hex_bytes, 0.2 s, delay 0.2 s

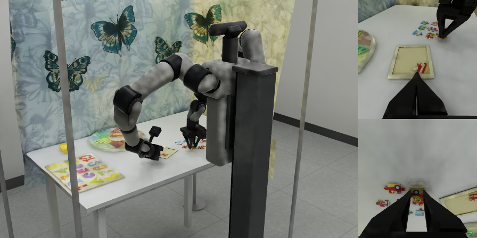R 64 797 1820, 0 100 2, -84 1 -55, 27. L -91 802 1737, 41 53 74, 87 3 -50, 0. Camera 818, 0 34 94, 100 0 0

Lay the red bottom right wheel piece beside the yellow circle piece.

8117F582A7F481486CBE08008008008087FA80CFFF
